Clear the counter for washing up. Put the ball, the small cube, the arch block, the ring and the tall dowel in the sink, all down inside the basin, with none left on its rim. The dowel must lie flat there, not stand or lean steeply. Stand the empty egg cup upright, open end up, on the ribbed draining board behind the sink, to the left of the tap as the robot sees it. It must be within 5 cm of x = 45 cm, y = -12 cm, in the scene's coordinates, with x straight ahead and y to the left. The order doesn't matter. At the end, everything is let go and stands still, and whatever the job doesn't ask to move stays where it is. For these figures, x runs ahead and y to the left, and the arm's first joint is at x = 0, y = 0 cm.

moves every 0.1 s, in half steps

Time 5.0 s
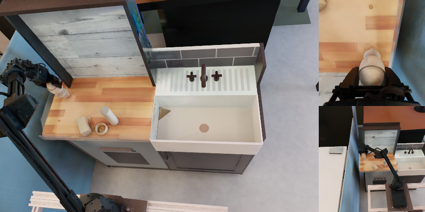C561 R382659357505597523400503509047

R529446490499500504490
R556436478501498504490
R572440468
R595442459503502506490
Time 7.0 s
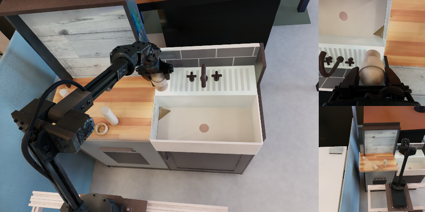C561 R480645345506597523400505505047

R555598577501504506490
R535596562499504504490
R520586548
R512562527
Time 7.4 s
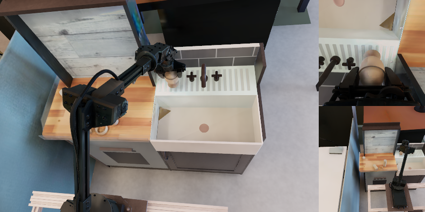C561 R486662356504597522400503506047

R508544515
R507526507
R507514507
R504512501
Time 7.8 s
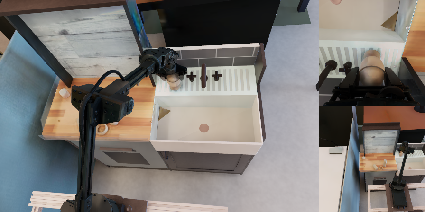C561 R486667357504597522400503506047

R502512498502504502490
R502508498500504502514
R504504499500502502511
R504502499500502502508
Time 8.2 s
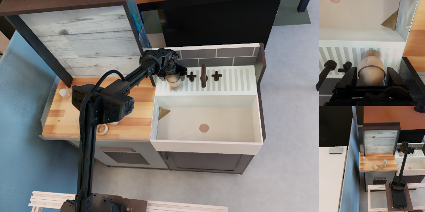C561 R486667358504597523400502507055

hold
R504502499
R504502499
R502494500486500502500
R500488502470500504500
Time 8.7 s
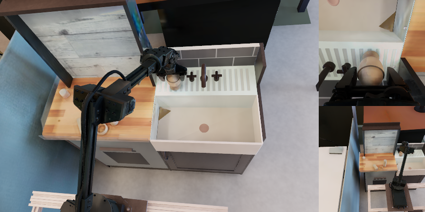C561 R486667357502598520400500507055

R502482502466500501500
R503482496464500499500
R499492496478498499500
R499500504
